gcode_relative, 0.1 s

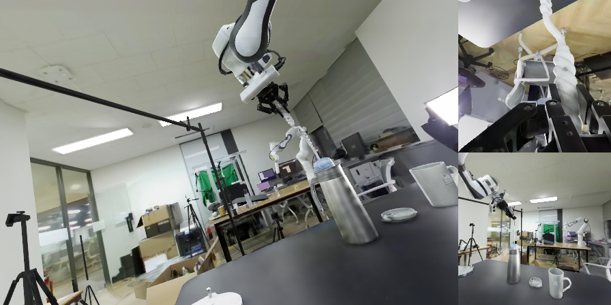R 672 145 478, 50 -46 -73, 57 81 -12, 23. Camera 21 411 263, 98 -3 21, 5 -94 -34

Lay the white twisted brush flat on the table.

G91 G1 X0.3 Y-0.1 Z15.3 A0.0 B0.0 C0.0 S0.0
